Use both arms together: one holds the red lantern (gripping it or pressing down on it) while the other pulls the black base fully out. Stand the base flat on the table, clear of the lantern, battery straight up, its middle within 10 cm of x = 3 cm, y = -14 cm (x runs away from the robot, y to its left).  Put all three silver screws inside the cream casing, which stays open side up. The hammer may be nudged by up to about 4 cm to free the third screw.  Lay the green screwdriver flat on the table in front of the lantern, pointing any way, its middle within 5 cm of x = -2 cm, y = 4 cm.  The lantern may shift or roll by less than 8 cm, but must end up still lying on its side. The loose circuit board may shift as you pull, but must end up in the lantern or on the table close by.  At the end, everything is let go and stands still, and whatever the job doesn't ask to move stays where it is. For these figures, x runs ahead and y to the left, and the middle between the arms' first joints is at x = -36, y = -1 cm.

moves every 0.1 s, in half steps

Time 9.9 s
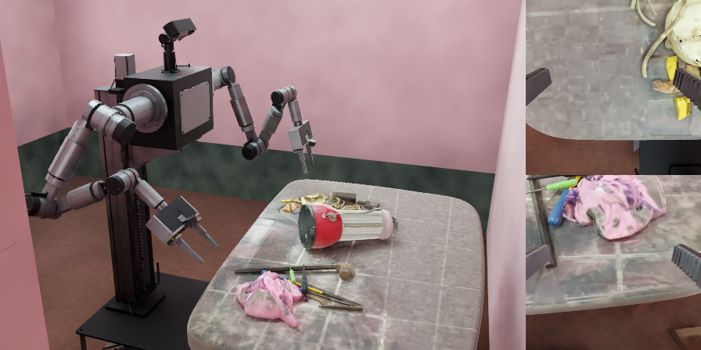C519 R468683607572563472465499406093e348661636 L554682788525596490464499407092e503665815

R514496507500496500500 L498498486500502497500
R528486518500492500500 L502492465498508494500
R558476532500484500490 L500486435498514491490
R583468543499478498490 L496480409497518487490
R594464546500476497489 L496476396496520485488
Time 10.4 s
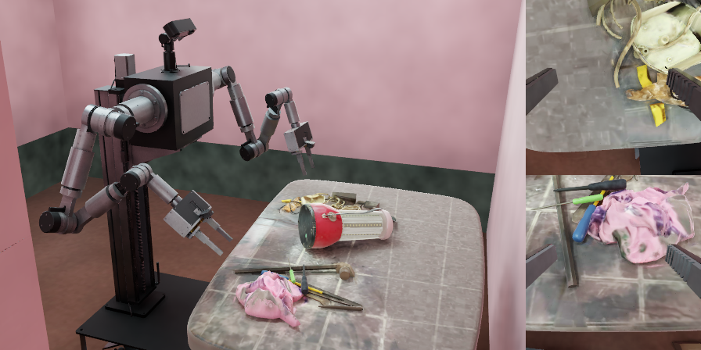C519 R482679614575564481477498403081e367669630 L552680773530594486456501410080e503665809

R597462549502474499493 L495476392497522484492
R595462548500474500489 L495476392497520484489
R595462548499474498492 L493476389496522485492
R595462548499476498489 L495476392497522484488
R594464549499476498492 L495476392497520484491
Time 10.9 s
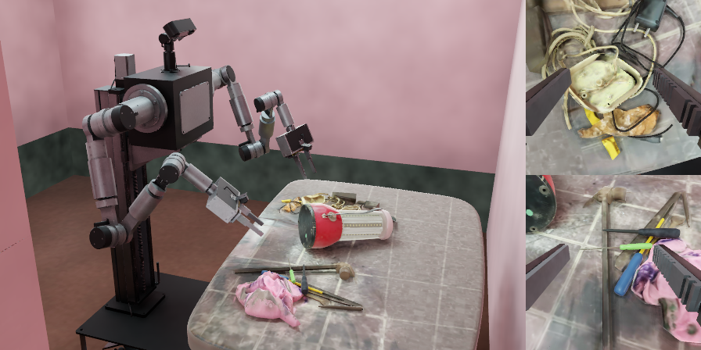C519 R507671626576565499500499400062e403673623 L551674745539589477440506420060e505662797

R594462549500474497489 L492476391496520485489
R592462548502474499492 L492476391496522485492
R592462548500476500489 L487482391497522484490
R592464548500476500492 L484486394497522484493
R591464549500474500489 L481490393497522484493
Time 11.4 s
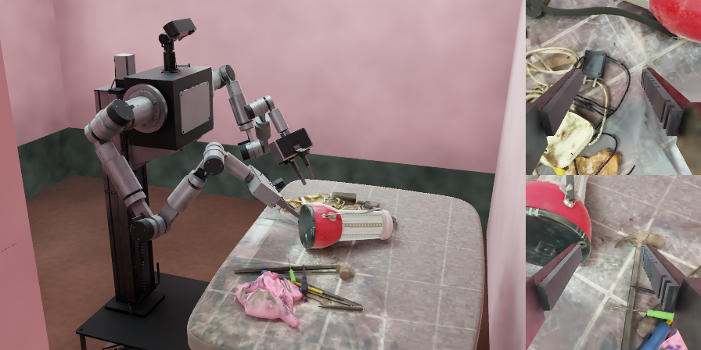C519 R533663639573566518524499403043e431665622 L548670717546583467428513432043e504658787

R592464550500474500492 L475494390497522484495
R589472550500474500489 L471498391497522484494e470498455
R585480554500474497492 L471498394497522484495e461500454
R580496564502474499488 L469500395497522487494
R571510569500474500491 L473498403497520487500
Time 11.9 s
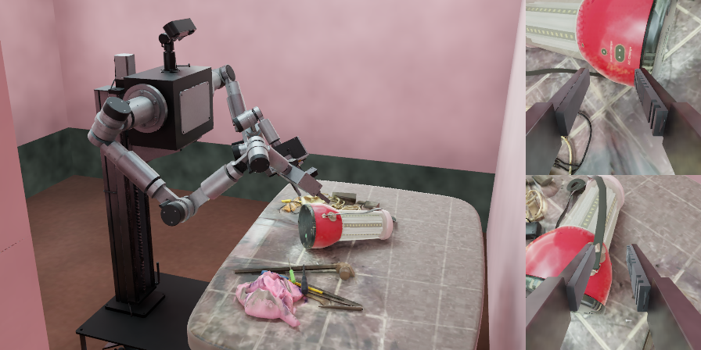C519 R556660654567566535547499412022e450653625 L541670689549575456419522446033e499656776

R565520574500474500488 L480498430497516490500e467500470
R560532578500472500491 L487496453496510493500e459508477
R556536576500472500492 L491498476
R555534571501476502495 L496500493
R538522554503482500493 L498498494e477506491
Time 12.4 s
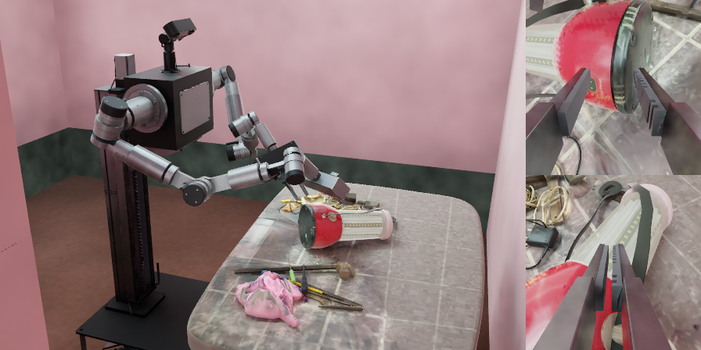C519 R571670673555567550568500426002e462642632 L539669681550572453417526451033e493656772

R524512535502490499500 L499498496e470506489
R513504515 L498498494
R503496503 L498498494
R500494500 L499498496
R500496500 L499498496
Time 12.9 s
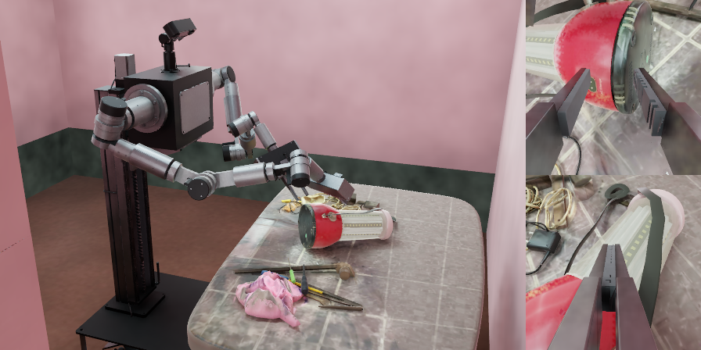C519 R573672676553567552570500428000e464639634 L539669681550572453417525450033e490657771

L499498496
R502496499
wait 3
R499514496500500500506 L499512490500500497500
R498532494 L499522483502498496500
R499536496 L500522484
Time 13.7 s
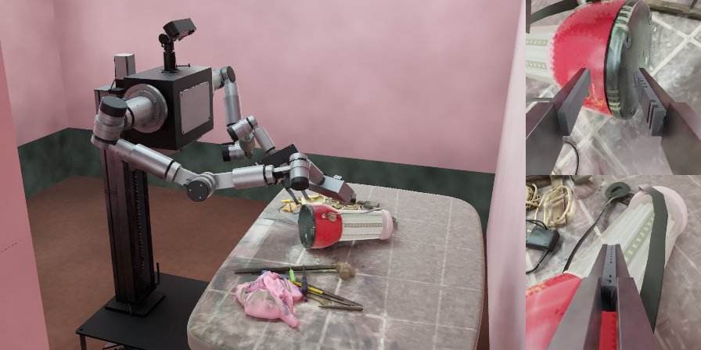C519 R573675676554566552570500429000e463640634 L539672679552572453417528451033e489658771

R499534498 L501522489e472506492
R499526498 L500512494e468506490
R502518499 L499504498
R500518497
R499520496
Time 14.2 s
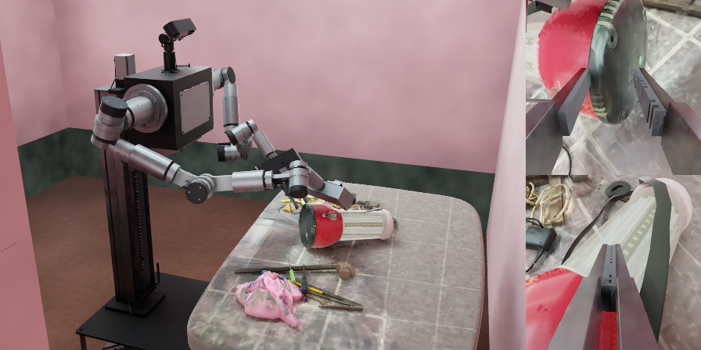C519 R574678677555564554570500429000e463641635 L539675677552572453417527451033e485659770

R499516496
R499510496 Le489500496
R500500500500500500500
R500500500500500500500 L500500500
R496524493
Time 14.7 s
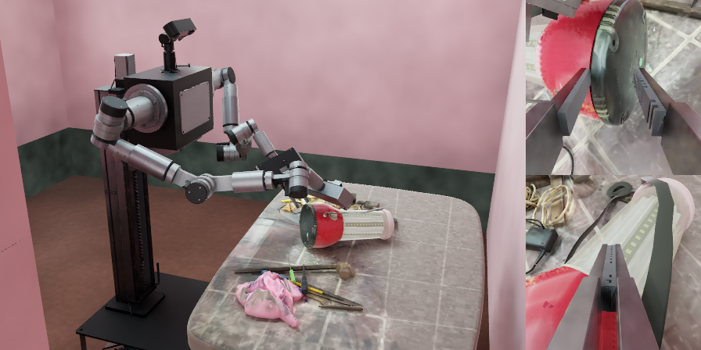C519 R574677678554564555570501429000e462641635 L539674677552572453418528450033e484659769

hold
R495518491497502505500
R495518491497502505500
R499504496
hold
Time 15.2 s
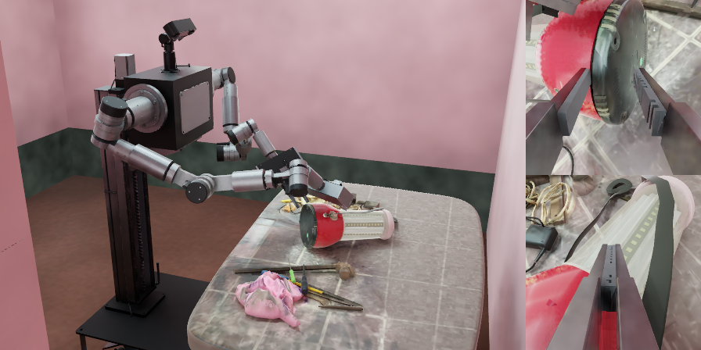C519 R574677677554565553570501428000e463641635 L539674677552572453418528450033e484659769

hold
R499504498 L504500502
R499510498 L508500504502498499500
R500514497 L505500503
R499516496
R498518494
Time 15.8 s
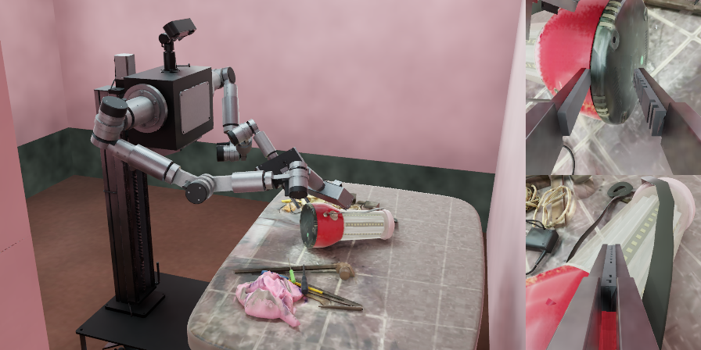C519 R574677677555563555570502428000e462641635 L540675678552572454418528450033e484659769

R496520495
R497516497 Le487502498
R499516496 Le487502498
R499516496
R499514496
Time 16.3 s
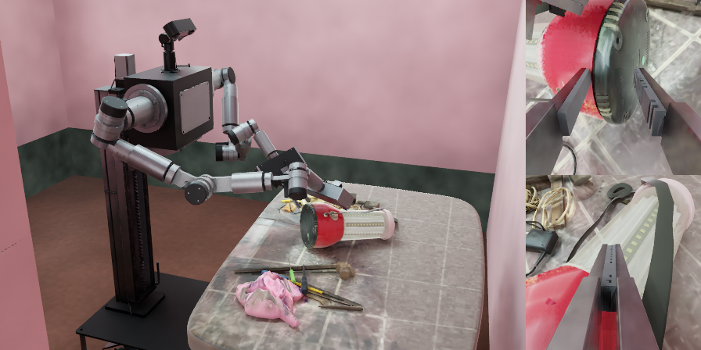C519 R574677677555563555570502428000e462642635 L540674678553572454418528450033e483659768

R499516496
R499516496
R499514496
R497514497
R497516497
R499514496
R499514496
R499514496
R498516494
R496516495 L503504497
R497514497 L506506498
R499514496 L503506497
R499514496 L496508495
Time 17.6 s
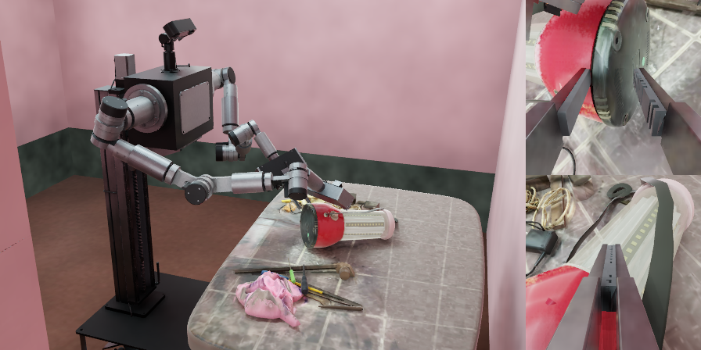C519 R574677677555563555570502428000e462642635 L541675677553572454418528450033e482659768

R499514496 L490506495
R497514497 L488502495
R497514497 L488504495
R498514494 L484504493
R498514494 L485502494
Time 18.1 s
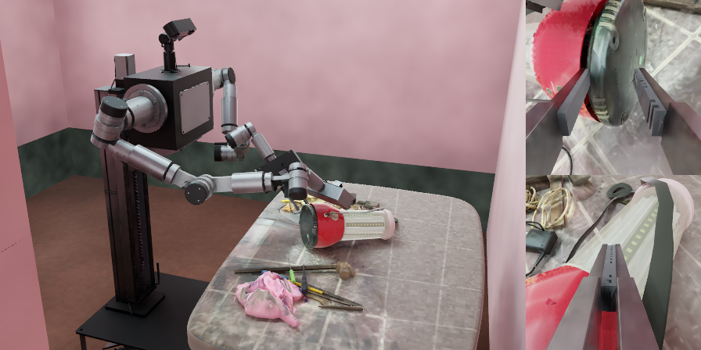C519 R574677677555563555570502428000e462642635 L539676677554571455419530450033e481659768

R497514497 L484504493
R497514497 L488504495e485502497
R498514494 L492504496e486502499
R499514493 L492504496
R499514496 L492502496
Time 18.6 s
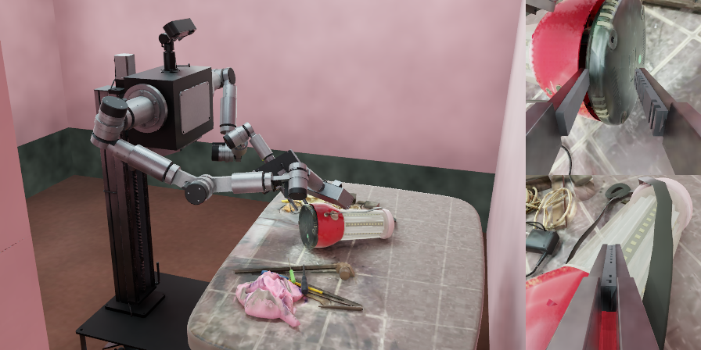C519 R574677678555563555570502428000e462642635 L538676677555571456419531450034e479659767

R498514494 L492502496
R498514494 L493504498
R498514494 L495504497
R498514494 L493504495
R498514494 L493502498
R498514494 L493502498
R498514494 L493504495
R498514494 L493504495
R499514496 L495502497
R499514496 L495502497495506510500
R498516494 L496500495493512516500
R498516494 L496500495492516522500
R499516496 L496500495493518526500
R500514497 L500500497493520526500
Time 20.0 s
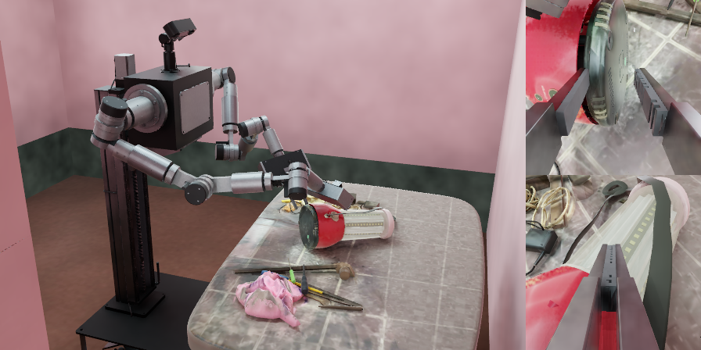C519 R574677677555563555569502428000e462642635 L538676675535576445409513460034e484658768

R500514497 L502500499491520526500e552490519
R497516497 L500504497491520523500e555490522
R499514496 L503508497492520522500
R499514498 L503508495494512515500
R499514498 L502510493498506507500
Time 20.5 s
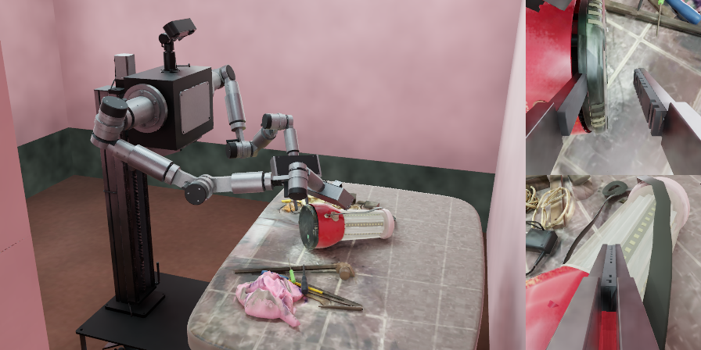C519 R574677677555563555569502428000e462642635 L538678674512576436404493474033e494655771

R499514496 L505506496500502503488
R499516496 L508502501500500503488
R497514497 L510502502500500500483e519496510
R497514497 L510500502500502500488e520498512
R499514496 L504500502500502500487
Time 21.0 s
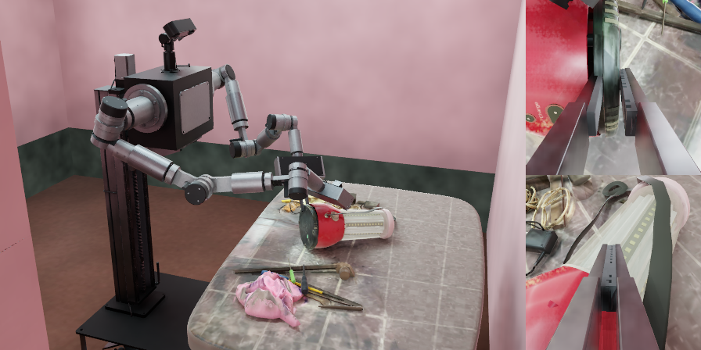C519 R574677677555563555569502428000e462642635 L541678675511576436403493475012e497655773

R499514496 L499498498500500500489
R497514497 L500500500500500500489
R497516497 L498500501498500501489
R499514496
R499514496
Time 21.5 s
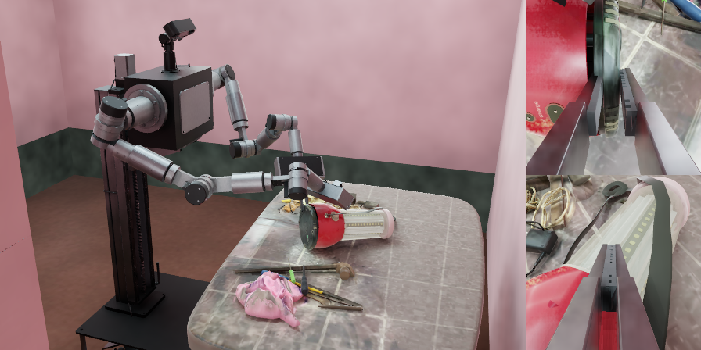C519 R574677677555563555569502428000e462642635 L541678675511576436403493476012e497655773

R497516497
R497514497
R499514496
R499514496
R497514497
R497514497
R499514496
R499514496
R497514497
R497514497
R497514497
R498514494
R499514496 L499496498
R497514497 L496494498
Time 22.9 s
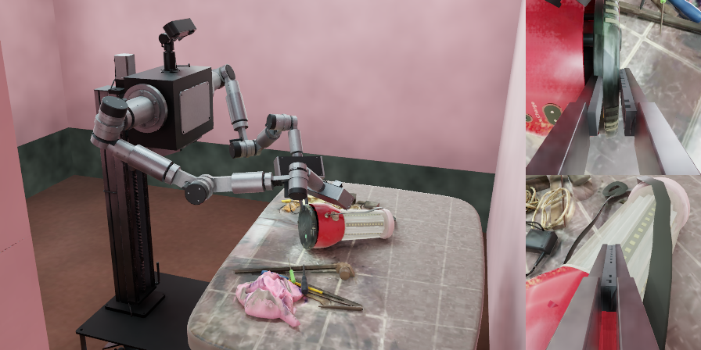C519 R574677677555563555569502428000e462642635 L540678675510576436403493476011e496655773

R497514497 L487494498
R497514497 L481494495
R497514497 L475494492
R498514494 L472496492
R496514495 L461496491
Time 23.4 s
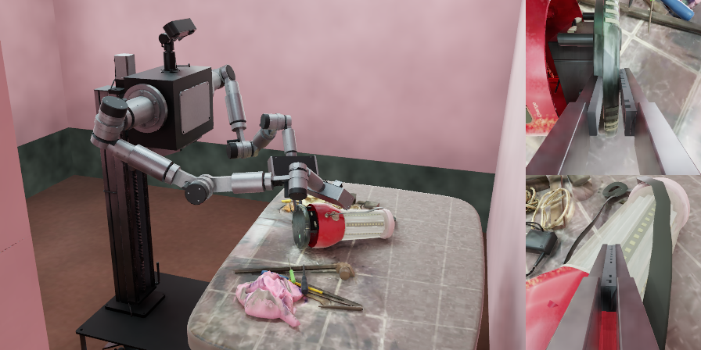C519 R574677677555563555569502428000e462642635 L534678674510577437403493476011e494656772

R497514497 L453494487
R496512495 L458494488e496504501
R496514495 L467498491e504502505
R496514495 L486498496
R496512495 L497496497
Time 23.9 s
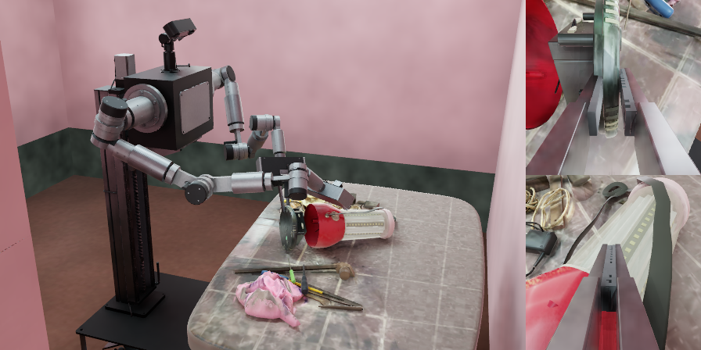C519 R575677677555563555569502428000e462642635 L525678672509577437404491475011e491658772

R497512497 L502496499
R496514495 L502496499
R496514495 L503496497
R496512495 L503496497
R496512495 L500496497
R496514495
R496514495
R496512495
R496512495
R496512495
R496512495
R496512495
R495498494 L490500501498508491490
R492482491 L481502503497516484490
R484468484494496502514 L473504505495524475490
R482458479493494501505 L470504505494528468490
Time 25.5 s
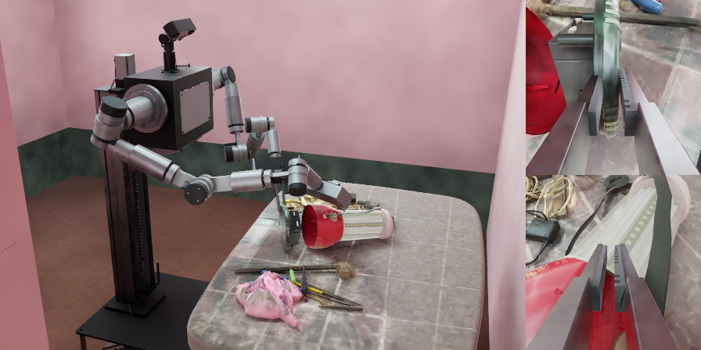C519 R571676674552567553571501430006e463640633 L521678672511573433401506489011e490661777

R468448456481484505500 L471508506493528467490
R456438435470474507500 L474510506494526465490
R448444426467472507509 L474514506495524463490e471532537
R445452419465472508509 L472516508493522461490e456534537
R440478422467470510506 L470520507495520463490
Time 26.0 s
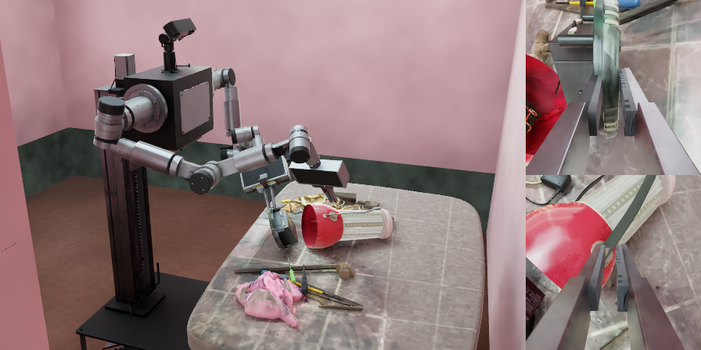C519 R559662656537583542586488450009e468630629 L514680673518564425409540512011e485669789

R423506424465466514500e514478554 L470522505498518460490
R425528427466470513505 L473524505499516459490e445528534
R428542427468472511500 L471526503499514459490e428528532
R426548421467472510505 L466532503501510457490
R426550424467472510500 L469532503501510455490
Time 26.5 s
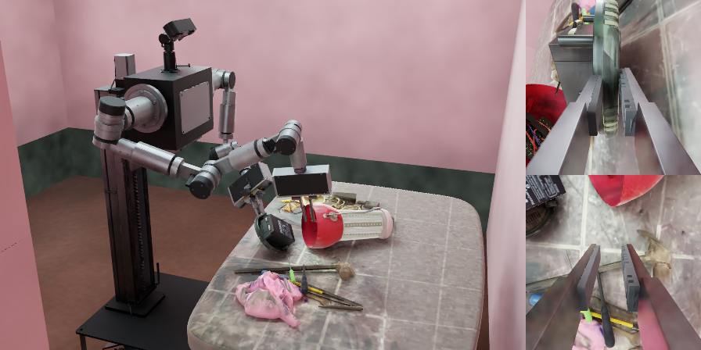C519 R538671636518596521597486482017e467632633 L506687674532554422435572523011e472675798

R426550424465470508505 L470530502504508455490e394516524
R424550423465470508500 L467532501505504456490e396508517
R444550437474480509500 L469532500506500458490
R463548450482486507500 L472532500509498458490
R481550459491492502500 L476528499509498464490e423490502
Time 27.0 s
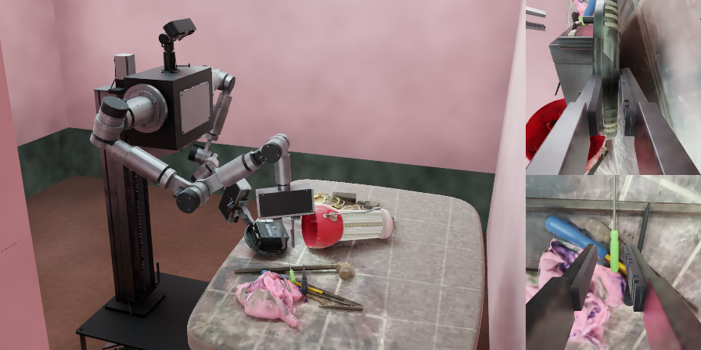C519 R524685619509600500599491506021e459643627 L499694673549541423470591529011e451676802

R493554464 L482522500507498471490e425488498
R499548474 L488520502504500486520
R502538480 L497518500502500499520
R499520490 L497528505501498502515e462490501
R500504497 L495536512e450488506
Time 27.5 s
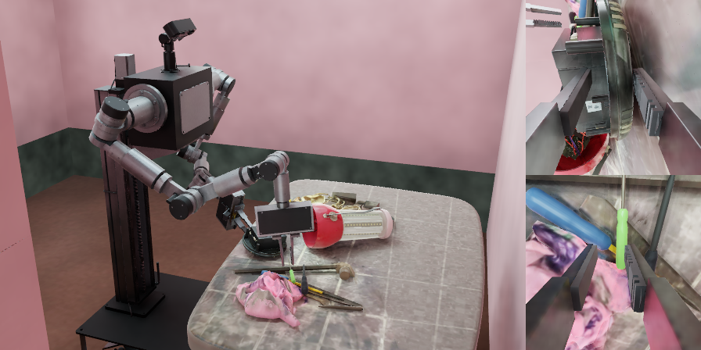C519 R523694613509600499599491506021e455647625 L497700674554538425479593531031e440674802

L492534509
L494526505
L493514511e467490504
L490506516e455486509
L482500523
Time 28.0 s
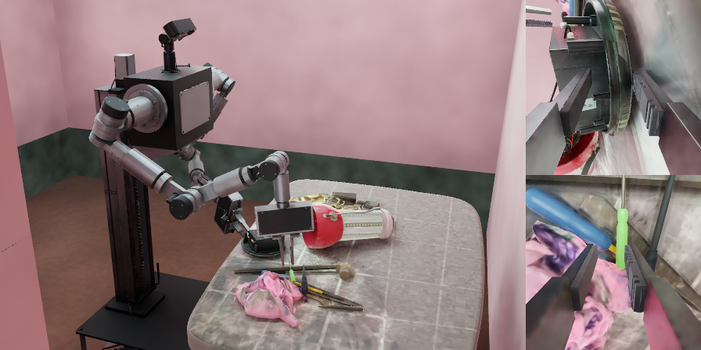C519 R523694613509600499599491506021e455647625 L495703676554538425479593531031e433672803

L480496530
L492490531505510503500
L503484531511518507500e507506530
L517482530519530510500e588530530
L534478529524538513500
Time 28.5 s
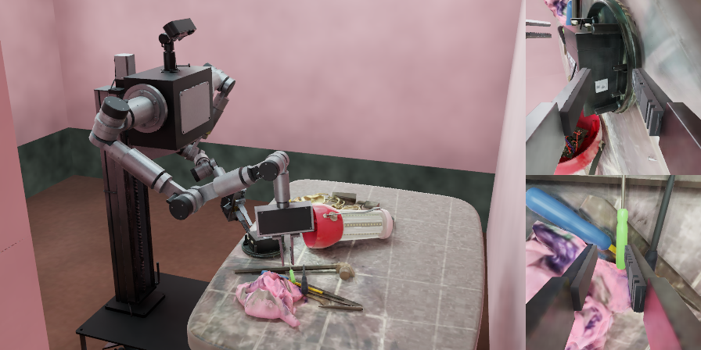C519 R523694613509600499599491506021e455647625 L496698684538548421481588544031e441674809

L542476528530542514500e686524495
Re502502512 L542476525532540513500e658498464
Re502502512 L542478525539528512500
L542482528547518513500
L543484526554512512500e589444376
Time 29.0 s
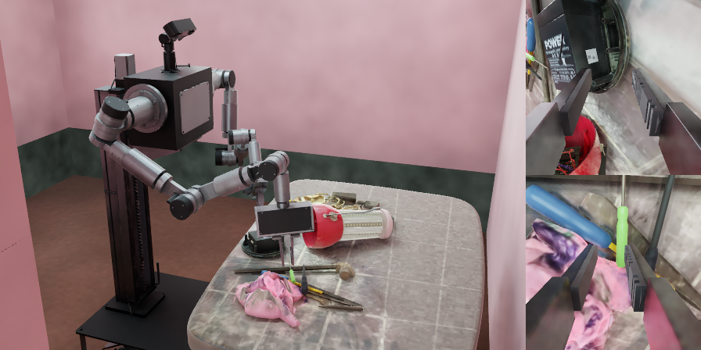C519 R523694613509600499599491506021e456647626 L507694691509578438487562577031e481671795

L542484525556508510500e568428367
L539484525556506510494
L539484522556506510494
L528504518552506509495
L513526512548506507500
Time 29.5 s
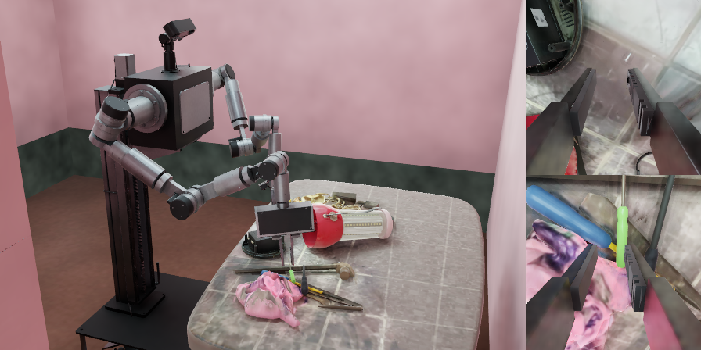C519 R523694613509600499599491506021e456647626 L516694697498599485489515598023e497650768

L506530508534504506500
L503526503522502505500
L500516503513500502500
L497502500e508494501
Le510498505
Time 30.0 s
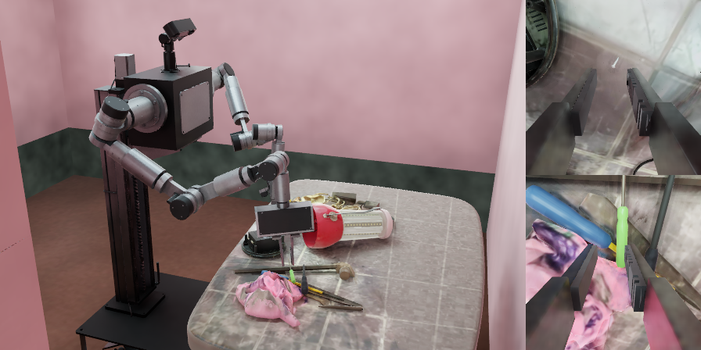C519 R523694613509600499599491506021e456647626 L515698698495600500492500600023e499642761

L498502504
L500502506
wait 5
L500516500
L500532503
L498536504
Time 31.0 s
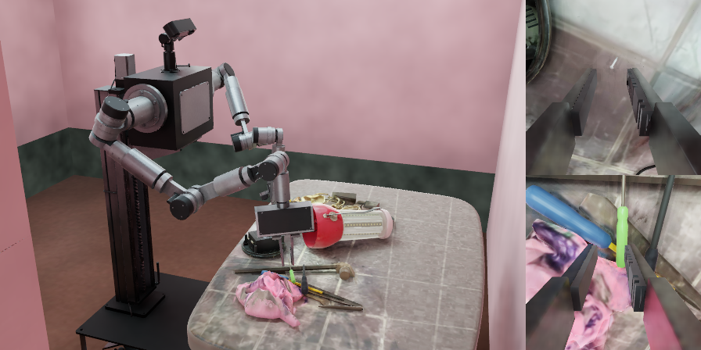C519 R523694613509600499599491506021e456647626 L516702698495600500491500600023e499643762

L498538501
L498532501
L498524501
L500518500
L500514500
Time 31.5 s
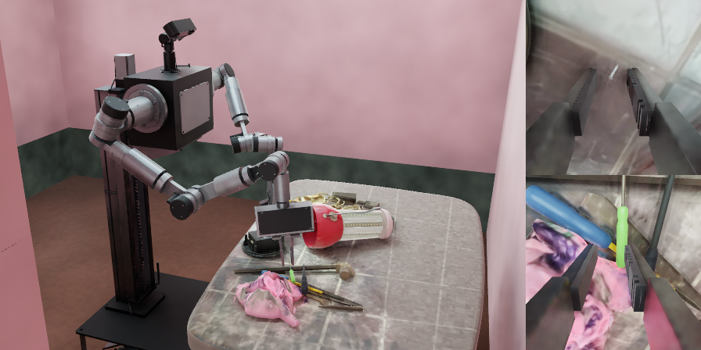C519 R523694613509600499599491506021e456647626 L515709698495600500491500600023e498645763

L500506500
hold
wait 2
R505512509 L500502503500500500495
R511524519 L500502500500500500495
R514530522502500499500 L500502500500500500495
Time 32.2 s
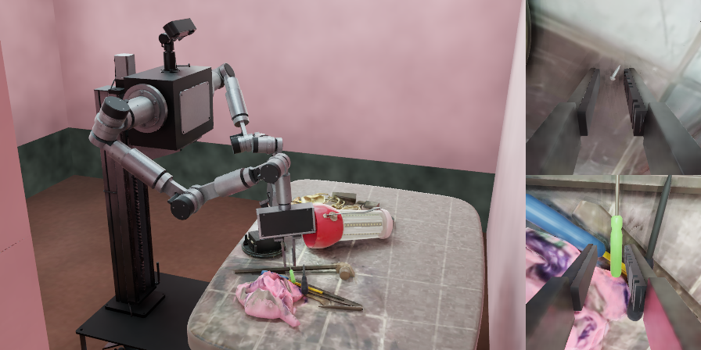C519 R525697615510600499599490507021e456648628 L516709698495600499491500600018e498645763

R515534524 L500500503500500500495
R510530515 L500502503500500500495
R504526505 L498502501500500500495
R503524500 L498500501500500500495
R503522500 L500500500500500500495
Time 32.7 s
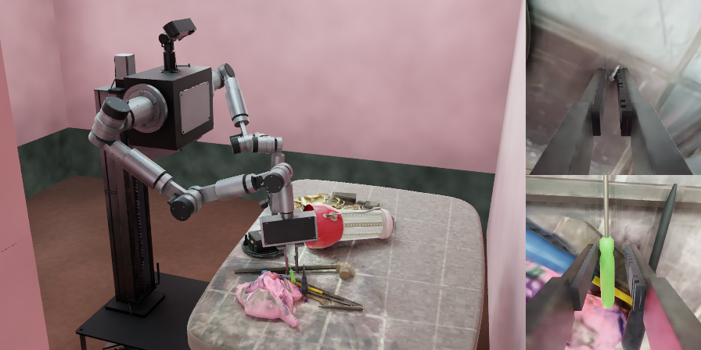C519 R527704618510599500599490507021e455649630 L515709698495600499491500600007e498645763

R500512500500500497495 L504502505502502499495
R500502500502500499495 L500500500500500500495
R500500500500500500493
R500500500500500500493
R500500500500502500495
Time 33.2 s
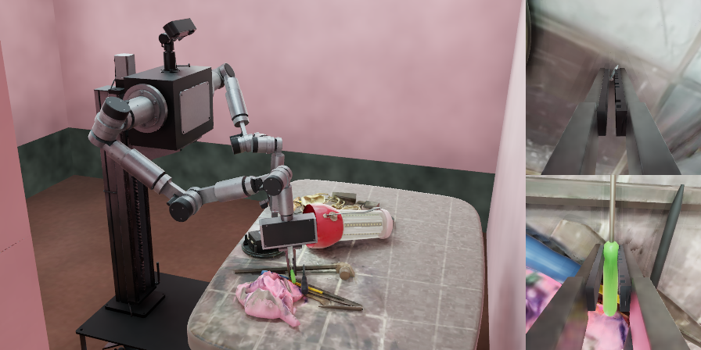C519 R527706618511599500599489507010e454650630 L515709698495600499491501600005e498645763

R500500500500502500495 L500500503501500502509
R500500500500500500495
R499500498500500500495
R500500500500500500495
R500500500500500500495
R500490500500500500506 L500490500
R500480500503500500500 L500480500
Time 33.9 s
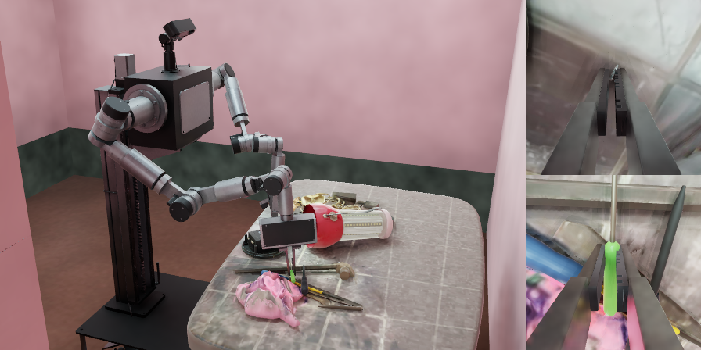C519 R527705618510599501599490506008e455649630 L515708698495600500491500600005e498645763

R497464503517498501500 L502466499
R495450504528496502500 L503454500
R496456501524498501500 L503456497
R496468501518498500500 L502464499
R498484501508498501500 L500480500e514490501
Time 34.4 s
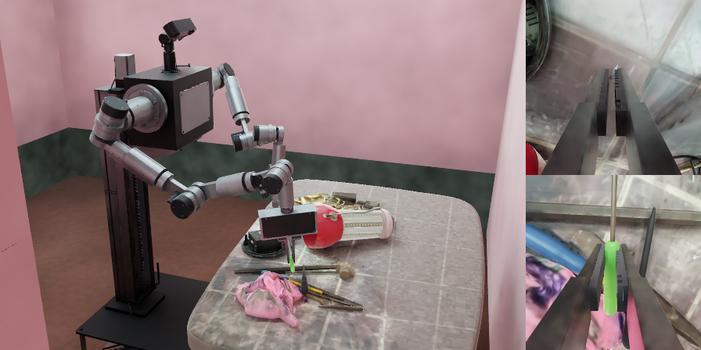C519 R526695619509598519599489506008e457644624 L516699699494600500491500600005e500642762

R502496499 L500496500e512496505
hold
hold
hold
R489486509500502500500 L506492513
R479474515498504501500 L511484525
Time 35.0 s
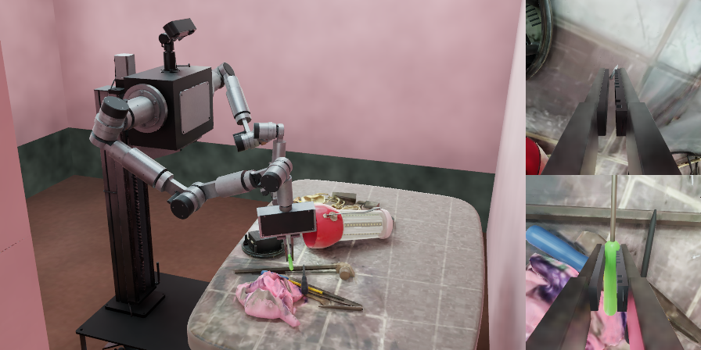C519 R524693620509598519599490506008e457645625 L517697700495600499491500600005e502642764

R464456535496508501500 L524476550
R451440554493510501500 L535468573500500503500
R459460579493510501500 L550476581
R471482595493510501500 L560486583
R480494606492510499500 L562490583500500503500
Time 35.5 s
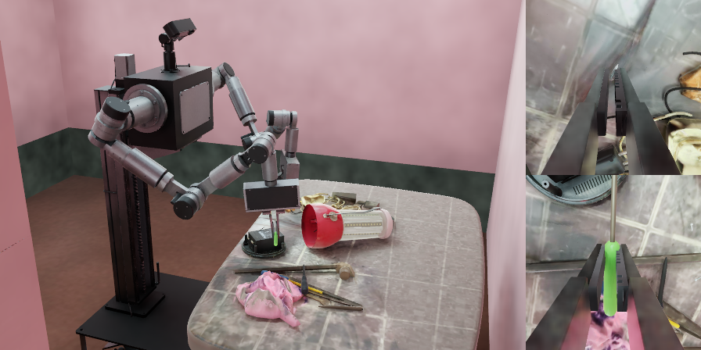C519 R515683639510599512599491496008e455650638 L529691720493600499491500600005e510646775

R482500612492512499500 L564492582
R482500615494510500500 L563496578500500503500
R483500614494510500500 L559498576
R485504612493510501500 L548504564
R485508612493510501500 L537510550e523498546
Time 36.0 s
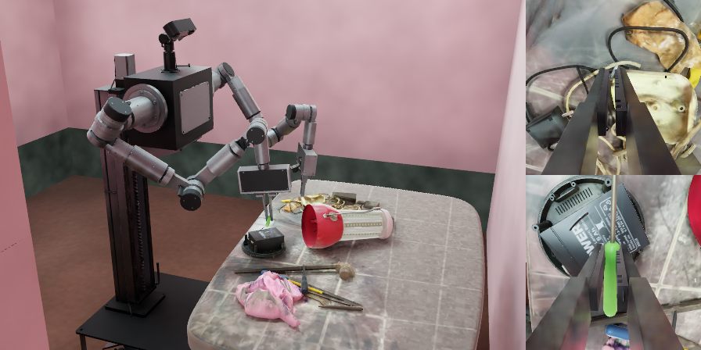C519 R510683669511599503598490486008e451652660 L543691739491600499491500600005e518647790

R490516603496508501500 L533514548501500502500e520498546
R495522596496506501500e486494551 L534518550
R501528591496506501500e488492542 L528516539
R505534587496504501500 L520514530
R507538583497504500500 L510506515
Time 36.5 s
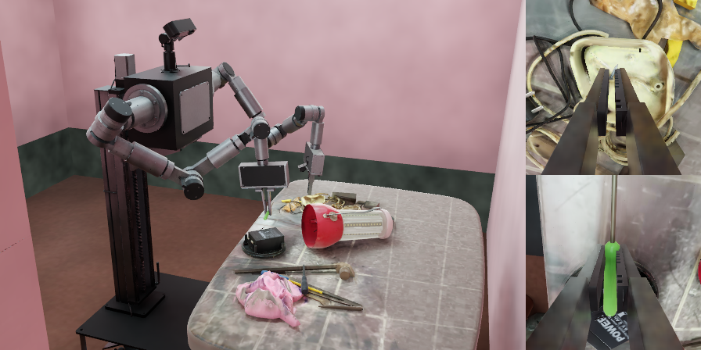C519 R510691694510599498597489480008e448650674 L551694749491600500491499600005e521647798

R506542581497504500500 L503502503
R505548559
R502552537e499504496
R502552514e500512482
R502548499
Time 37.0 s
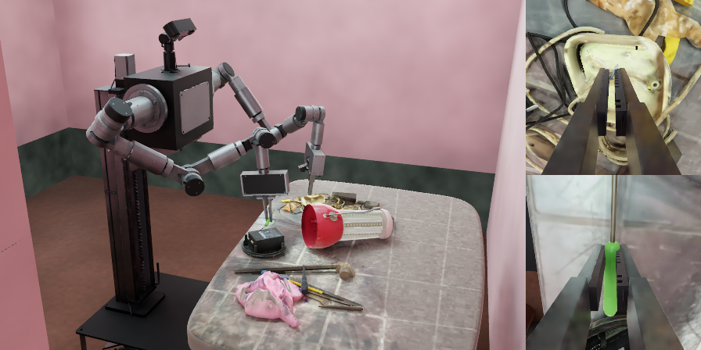C519 R511704706511599497597489479008e446650678 L551694750491600500491499600005e521647799

R499534498
R500520500
R500508500
hold
Re506500492
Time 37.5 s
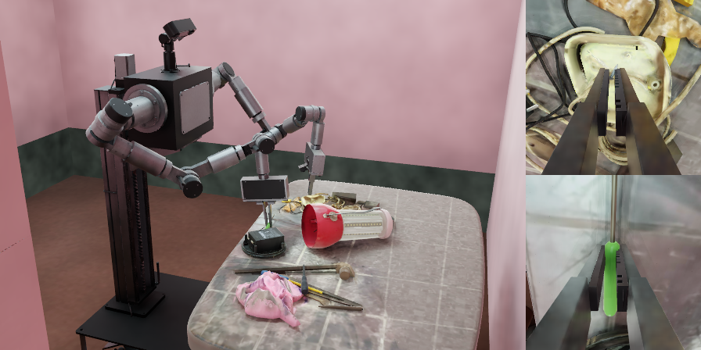C519 R511708706511599497597489479008e444651677 L551694750491600500491499600005e521647799

Re506500492
hold
hold
hold
R500500500500502500517 L498516501
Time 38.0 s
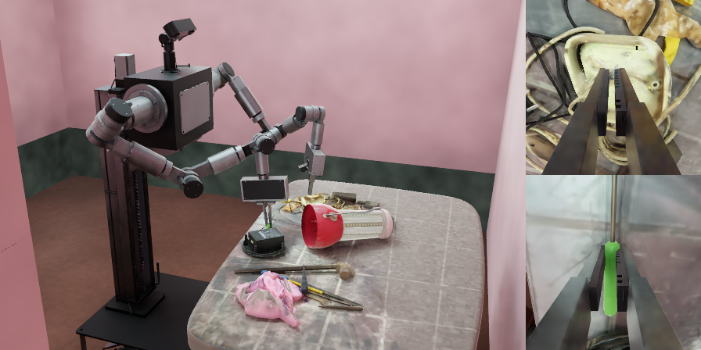C519 R511708706511599497597489479012e445651677 L551695749491600500491499600005e521648799

R500500500500502500517 L498532501
R500500500500500500510 L498538501
L500536500
R500484500 L500520500500500500514
R500468500e518490487 L501506502500500500510
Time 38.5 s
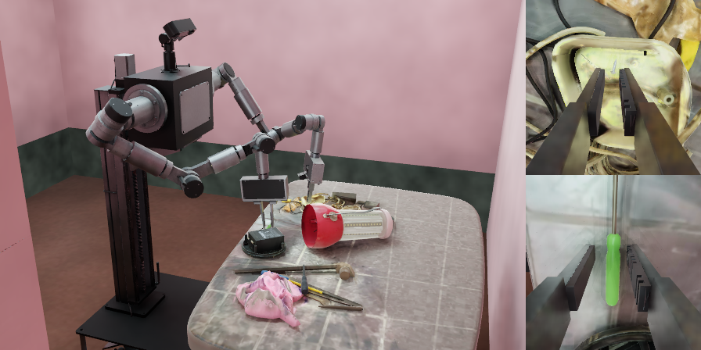C519 R511706706510599497597490478025e446651676 L550702749490600500491500600014e519650800

R502454496e526488484
R504444492
R512448461504502499500 L500482500
R518454435507502499500 L500464500
R522458414509504498500 L501450504498496504505
